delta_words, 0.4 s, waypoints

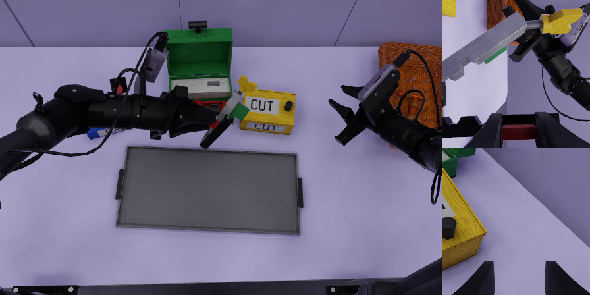R 281 714 426, -50 48 72, 66 -34 68, 34. L -6 617 318, 93 36 7, 36 -93 1, 22. Camera 855, 3 92 39, 100 -4 0

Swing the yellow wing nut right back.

R left 156 up 11 near 46 tipnear 11 ccw 13 tipleft 25 open 1 L right 1 near 1 tipnear 1 tipright 1 close 22
